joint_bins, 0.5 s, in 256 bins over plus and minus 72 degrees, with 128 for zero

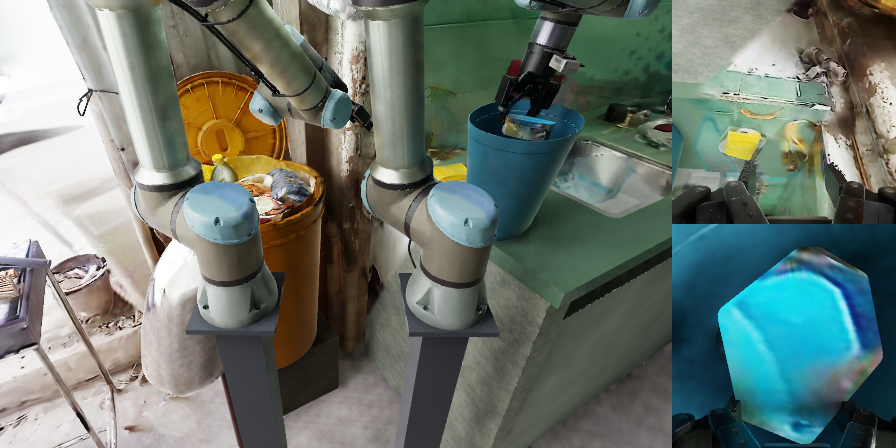R joints 36 -100 111 -94 -84 -69, 353 -404 244, 0 18 -98, -27 95 17, 71. L joints 54 -89 135 -180 -104 14, 467 -53 201, 41 -58 -71, 82 57 0, 61. Camera -565 2 576, 83 1 -56, 1 -100 0

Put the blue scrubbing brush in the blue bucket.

128 143 151 90 128 128 91 128 128 128 128 128 128 179
